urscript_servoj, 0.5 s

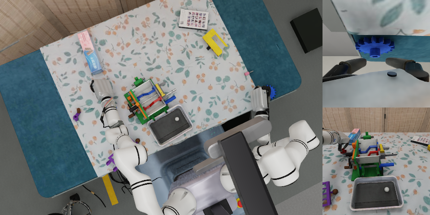R joints 3 -100 -4 -83 -58 100 -96, 224 -479 40, 1 -77 -64, 100 2 0, 31, tips -11 70 130, -10 125 137, -17 87 82, -34 86 77, -53 91 74. L joints -88 -109 51 -45 -4 36 21, 579 237 30, 8 33 -94, 96 -28 -1, 19, tips -5 73 133, -4 117 140, 7 85 85, 25 87 81, 44 93 78. Camera 255 77 1385, 10 -5 -99, -44 -90 0
servoj([0.0593, -1.7453, -0.0693, -1.4492, -1.0168, 1.7492, -1.6756]) # right
rq_move(174) # right
set_thumb([-0.011, 0.070, 0.130]) # right
set_index([-0.010, 0.125, 0.137]) # right
set_middle([-0.017, 0.087, 0.082]) # right
set_ring([-0.034, 0.086, 0.077]) # right
set_little([-0.053, 0.091, 0.074]) # right
servoj([-1.5444, -1.9087, 0.8884, -0.7839, -0.0668, 0.6259, 0.3663]) # left
rq_move(206) # left
set_thumb([-0.005, 0.073, 0.133]) # left
set_index([-0.004, 0.117, 0.140]) # left
set_middle([0.007, 0.085, 0.085]) # left
set_ring([0.025, 0.087, 0.081]) # left
set_little([0.044, 0.093, 0.078]) # left

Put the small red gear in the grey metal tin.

rq_move(158) # right
set_index([-0.010, 0.124, 0.137]) # right
servoj([-1.7603, -1.6174, 0.8779, -1.1405, 0.0741, 0.6480, 0.2763]) # left
rq_move(255) # left
